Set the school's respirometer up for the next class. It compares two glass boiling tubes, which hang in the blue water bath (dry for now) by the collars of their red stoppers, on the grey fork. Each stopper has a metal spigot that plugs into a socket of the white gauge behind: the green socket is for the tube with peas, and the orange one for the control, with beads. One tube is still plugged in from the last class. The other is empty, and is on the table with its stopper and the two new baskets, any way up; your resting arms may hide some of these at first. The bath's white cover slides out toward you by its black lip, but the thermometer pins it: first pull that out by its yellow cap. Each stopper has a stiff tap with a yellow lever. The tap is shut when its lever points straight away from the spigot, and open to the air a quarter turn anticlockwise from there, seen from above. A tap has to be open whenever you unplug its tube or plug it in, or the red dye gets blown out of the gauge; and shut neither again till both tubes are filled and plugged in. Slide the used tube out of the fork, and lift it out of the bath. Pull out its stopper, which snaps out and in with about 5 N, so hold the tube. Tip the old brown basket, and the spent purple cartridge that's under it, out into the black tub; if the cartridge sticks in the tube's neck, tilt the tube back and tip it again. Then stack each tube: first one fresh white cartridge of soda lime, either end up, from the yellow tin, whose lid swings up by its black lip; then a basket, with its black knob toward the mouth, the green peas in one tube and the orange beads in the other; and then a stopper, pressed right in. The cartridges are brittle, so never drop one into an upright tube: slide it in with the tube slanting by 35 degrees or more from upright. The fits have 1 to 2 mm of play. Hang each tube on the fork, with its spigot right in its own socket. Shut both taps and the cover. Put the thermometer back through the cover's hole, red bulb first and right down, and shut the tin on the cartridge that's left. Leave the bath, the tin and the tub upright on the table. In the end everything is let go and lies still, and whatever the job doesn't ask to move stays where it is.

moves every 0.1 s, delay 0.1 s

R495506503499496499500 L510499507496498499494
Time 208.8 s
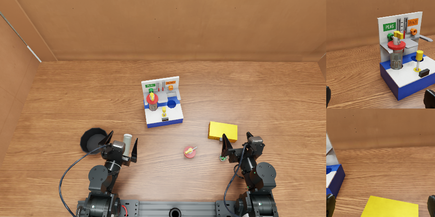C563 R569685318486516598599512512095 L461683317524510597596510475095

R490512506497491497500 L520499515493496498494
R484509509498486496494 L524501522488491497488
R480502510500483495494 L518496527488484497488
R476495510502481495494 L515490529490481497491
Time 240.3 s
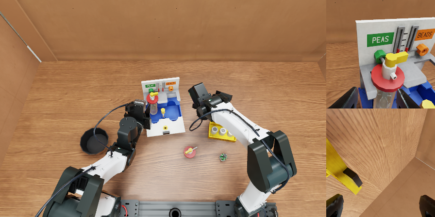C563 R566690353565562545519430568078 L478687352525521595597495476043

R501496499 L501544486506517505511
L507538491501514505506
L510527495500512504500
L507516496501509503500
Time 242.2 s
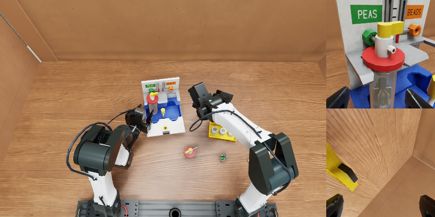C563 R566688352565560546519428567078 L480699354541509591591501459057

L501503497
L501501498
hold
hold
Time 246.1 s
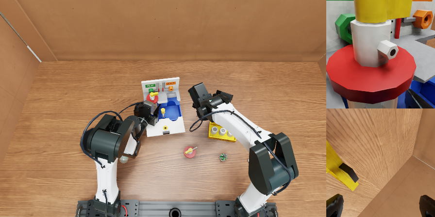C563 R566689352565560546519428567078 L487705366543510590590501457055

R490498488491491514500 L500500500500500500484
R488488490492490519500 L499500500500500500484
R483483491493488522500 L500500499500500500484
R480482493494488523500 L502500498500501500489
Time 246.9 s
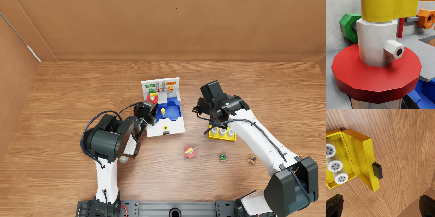C563 R559684343531584545525447581078 L487706365542510590591501458039

R472479492494485525500 L501491481
R472479492494485525500 L502490480
R471477492495485525500 L503487478
R471476491495485525500 L503485477
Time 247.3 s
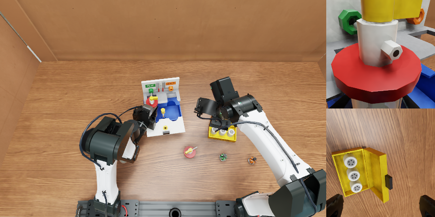C563 R553680340507591540524459588078 L487706360543511590590500457039

R470474490495484526500 L503478479502499500490
R469473489495484527500 L502472481
R470476491494485526500 L501454491506498499490
R471480492493485525500 L500446498508498498490
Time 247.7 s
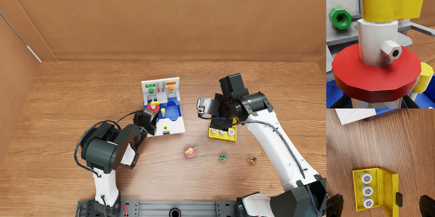C563 R547676335482593532521471594078 L488704354543515589590500456039

R476484496495488520500 L500450500508499497490
R475483494494488521500 L497456492507502499490
R474481492493487523500 L493463484504504501490
R472478491493486526495 L497465470506511501490
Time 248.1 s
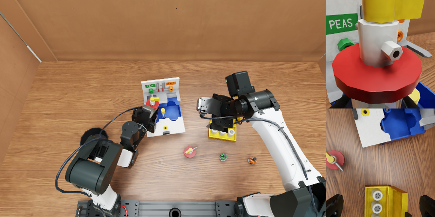C563 R541672332462589524515481597078 L487694353543515589590500457039

R471477491493485528495 L500470460507518501490
R477481495495488522500 L504483468505516502490
R476479496495488522500 L511488467505520502490
R476477494494487524500 L515489463505524502490
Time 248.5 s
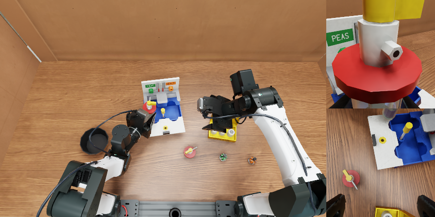C563 R536669328444582513507489599074 L485688345551514585586500448039

R472477490493486526500 L518484465506527502490
R469478488493485526500 L523476471509529502490
R469484489493488523500 L526481476508530502490
R470490493494491520500 L528484479507530502490
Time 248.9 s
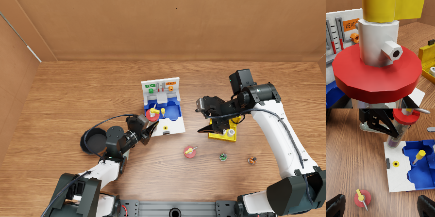C563 R529665324427569499495497600074 L490687335571516569570499428039

R474489495497494515500 L530482481508529501490
R480490497499496510500 L531484481508529501490
R487492499499498507500 L532483483508530501490
R492495499498500505500 L533482483508531501490
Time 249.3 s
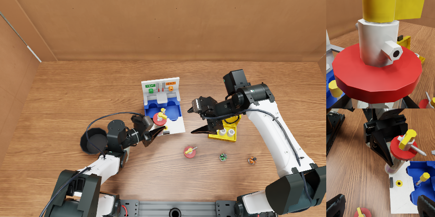C563 R522663322421561494489495599074 L498687331586517548549498413039

R495495500497500504500 L531480483509530500490
R496495499497500504500 L526480483510528499490
R496495499498500504500 L522481485510524498490
R496495499498500504500 L514483489510517498490
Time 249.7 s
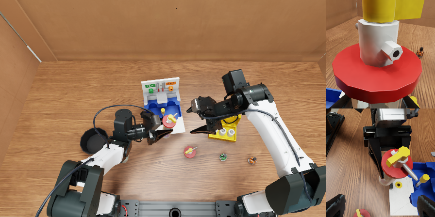C563 R522663322421561494489495599074 L507685327595519524525497403039

R496495499498500504500 L512484489510515497490
R497496500498500503500 L511486489508514498490
R498498500 L512487489507514498490
L511486490508514498490
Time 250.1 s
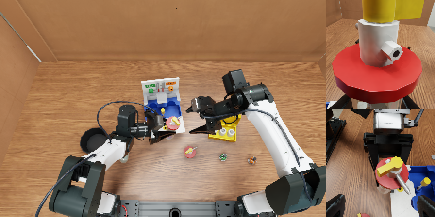C563 R521662322419558493489497599074 L510684325598518513513498401039

L510485491508513497490
L509486493508512497490
L509487494506510498490
L507488495506508498490
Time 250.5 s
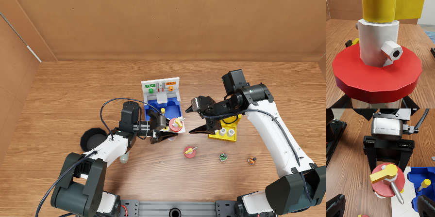C563 R521661322418557493489497599074 L512684323598519504505498400039

L505487496507506497490
L503487497507505497490
L503488497506505497490
L503487497506505497490
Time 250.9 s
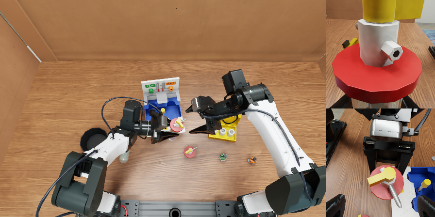C563 R521661322418557493489497599074 L513684323598519502503499400039

L503487497505505497490
L503490497504504497490
L502493497503503498490
L501496498
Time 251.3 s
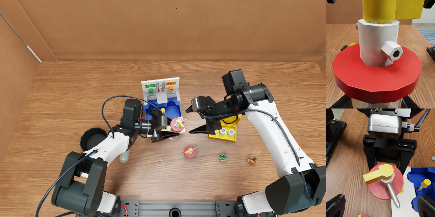C563 R521661322418557493489497599074 L514682322599517500499503400039

L500497499
L500498500
hold
hold
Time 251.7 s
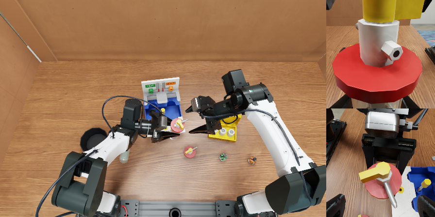C563 R521662322418557493489497599074 L514681322599516499498504400039

hold
R495504501501503500500
R491508501501505500500
R487514494496508499500
R488513490495510499500
R491509489495511499500
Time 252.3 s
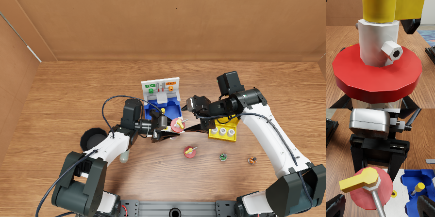C563 R516665325417556498492492599074 L514681322599516499498504400039

R495507490494510499500
R497507492494508498500
R498508493495507498500
R498508494497506499500
